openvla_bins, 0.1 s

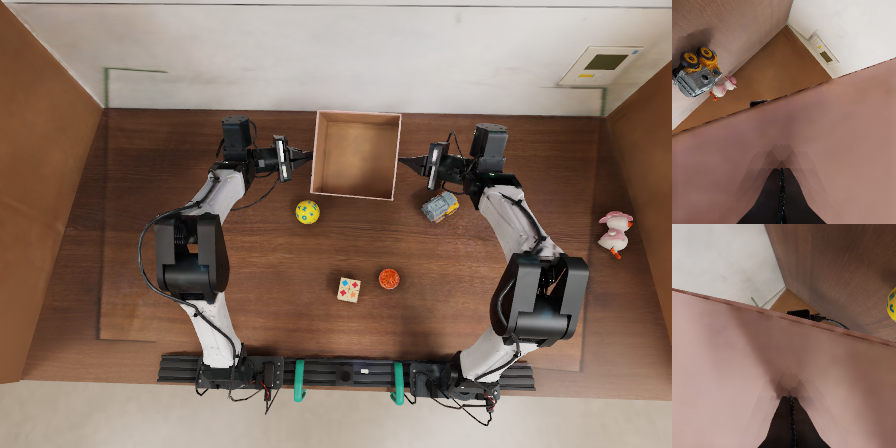R 155 -147 784, -85 -27 45, -12 93 33, 0. L -53 -166 821, 96 -15 23, -5 -92 -38, 0. Camera 903, -1 -33 -94

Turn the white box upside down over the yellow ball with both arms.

128 128 128 158 136 116 0 128 128 128 160 123 134 0
